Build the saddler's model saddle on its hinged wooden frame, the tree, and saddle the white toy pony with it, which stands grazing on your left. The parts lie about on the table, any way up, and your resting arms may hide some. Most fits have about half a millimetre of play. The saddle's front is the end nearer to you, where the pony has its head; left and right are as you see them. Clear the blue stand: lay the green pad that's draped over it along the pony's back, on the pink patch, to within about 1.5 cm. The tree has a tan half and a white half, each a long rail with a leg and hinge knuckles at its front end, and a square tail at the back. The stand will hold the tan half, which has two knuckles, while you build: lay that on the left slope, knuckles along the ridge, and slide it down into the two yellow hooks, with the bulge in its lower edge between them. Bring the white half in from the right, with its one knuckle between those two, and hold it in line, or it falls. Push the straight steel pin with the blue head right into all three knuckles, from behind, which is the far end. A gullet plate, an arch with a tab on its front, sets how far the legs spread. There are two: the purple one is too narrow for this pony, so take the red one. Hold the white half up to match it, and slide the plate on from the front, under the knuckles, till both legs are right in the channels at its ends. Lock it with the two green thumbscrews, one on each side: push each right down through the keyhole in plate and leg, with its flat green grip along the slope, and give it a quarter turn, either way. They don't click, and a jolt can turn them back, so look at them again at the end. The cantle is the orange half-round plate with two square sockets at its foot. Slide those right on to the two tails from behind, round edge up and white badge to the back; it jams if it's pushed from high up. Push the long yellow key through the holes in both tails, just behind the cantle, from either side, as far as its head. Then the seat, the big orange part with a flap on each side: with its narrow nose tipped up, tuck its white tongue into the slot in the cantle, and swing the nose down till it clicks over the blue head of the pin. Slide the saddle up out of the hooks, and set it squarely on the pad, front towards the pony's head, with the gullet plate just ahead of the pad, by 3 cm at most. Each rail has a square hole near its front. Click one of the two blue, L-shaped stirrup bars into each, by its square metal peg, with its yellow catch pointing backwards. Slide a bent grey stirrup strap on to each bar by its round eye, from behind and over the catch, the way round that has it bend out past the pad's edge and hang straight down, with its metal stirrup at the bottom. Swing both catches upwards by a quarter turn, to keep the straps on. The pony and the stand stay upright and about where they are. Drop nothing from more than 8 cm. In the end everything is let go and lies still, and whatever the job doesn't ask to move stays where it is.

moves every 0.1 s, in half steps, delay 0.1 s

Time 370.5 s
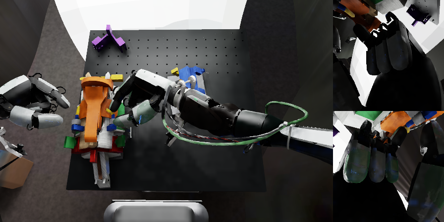C567 R465641309407488466536470412024 L437639311597479490516529594025

R494498511
R495500513
R505496514
R512492513
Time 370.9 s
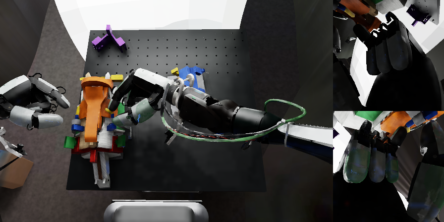C567 R465641309407487465537469413024 L437639311597479490516529594025

R518492513
R515494513
R517494514
R515494513
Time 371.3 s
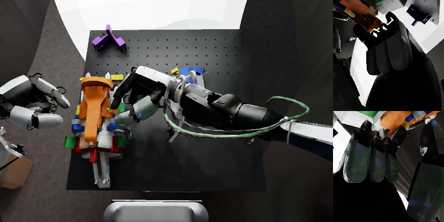C567 R466640310408486464539468413024 L437639311597479490516529594025

R517494512
R518494513
R514494512
R510496510
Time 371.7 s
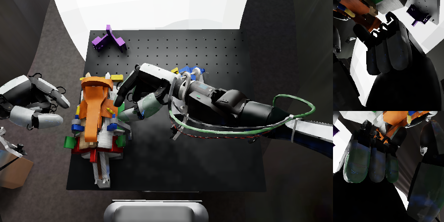C567 R468639311408486464539468413024 L437639311597479490516529594025

R504496507
R501498504
R503498503
R503498503
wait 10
L487488501499502499500
L474476505497506497500
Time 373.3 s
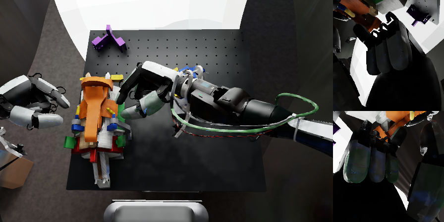C567 R469639312408487464538469413024 L437639311597478490517530594025

L480486511489518497500
L493498515483528494500
L502496520486532494500
L507492521487534495500
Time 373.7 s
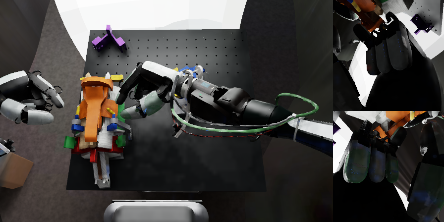C567 R469639312408487464538469413024 L434636310594472478532540586025

L508486520487530498500
L508482520487526501500
L508486520480520505500
L511488523477514508500
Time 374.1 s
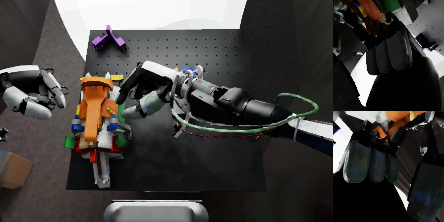C567 R469639312408487464538469413024 L434635311588470464547555569025

L511492529476506512500
L512492533476502515500
L516498531474496516500
L525500529474494516500
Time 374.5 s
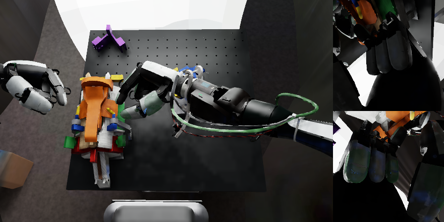C567 R469639312408487464538469413024 L435635314591474468540575553025

L509512524481492524500
L494520525490490527500
L498512513497492517500
L509504497503496509500
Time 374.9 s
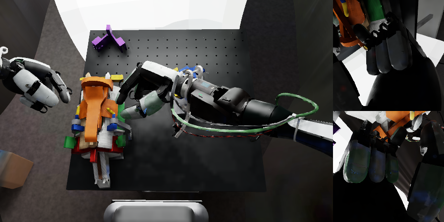C567 R469639312408487464538469413024 L435639318596487477523588543025

L514500486
L515500480
L506500489
L499498496
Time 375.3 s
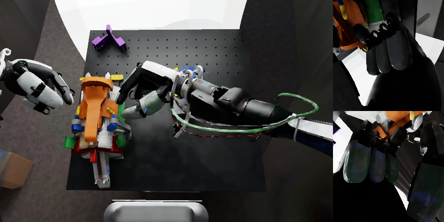C567 R469639312408487464538469413024 L437640317597489477520588544025

hold
hold
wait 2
L506500492
L512502483
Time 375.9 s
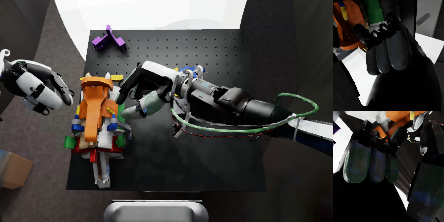C567 R469639312408487464538469413024 L437639316597489478520587544025

L513502476
L510502476
L507498485
L506496492
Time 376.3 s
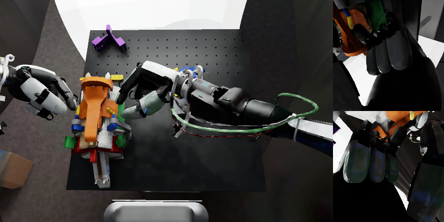C567 R469639312408487464538469413024 L440640313597489478520587544025

L507494496
L507492496
L509492497
L510490499
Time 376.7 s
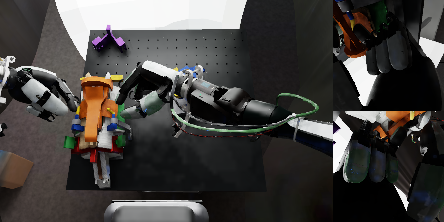C567 R469639312408487464538469413024 L441639312597490478519588544025

L511490500
L513490499
L513490499
L513490496
